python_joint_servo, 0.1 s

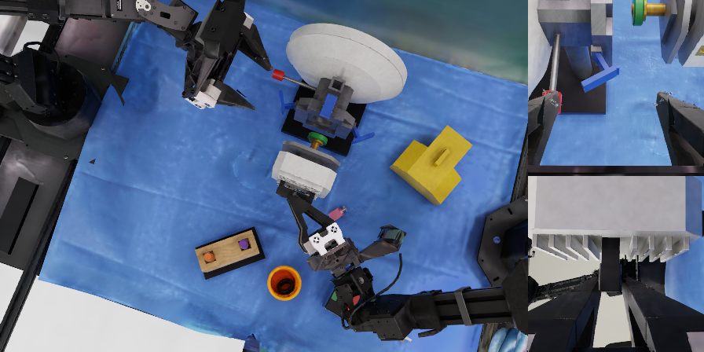R joints 32 28 28 77 -81 56, -59 -8 160, 66 75 4, 3 2 -100, 12. L joints 28 -23 46 -58 31 74, 89 106 212, -6 -79 -61, -100 8 0, 66. Camera -185 8 911, 19 6 -98, 31 -95 0
right.servo_j([0.551, 0.487, 0.487, 1.340, -1.418, 0.974])
right.gripper.move(0.012)
left.servo_j([0.490, -0.395, 0.799, -1.014, 0.536, 1.296])
left.gripper.move(0.066)

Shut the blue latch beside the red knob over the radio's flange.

right.servo_j([0.499, 0.472, 0.523, 1.299, -1.397, 1.003])
right.gripper.move(0.000)
